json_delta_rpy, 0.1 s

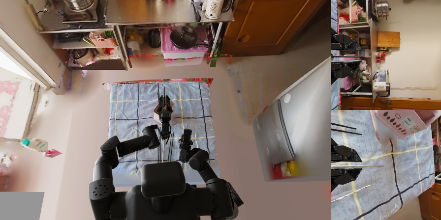R 397 -169 36, 63 -13 -77, -20 -98 0, 16. L 605 -22 240, 100 0 0, 0 -100 -3, 23. Camera 38 -23 1377, 39 0 -92, -3 -100 -1

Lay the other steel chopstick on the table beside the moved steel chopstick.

{"right": {"position": {"x": 0.7, "y": -0.6, "z": -4.9}, "grip": 0.15}, "left": {"grip": 0.23}}
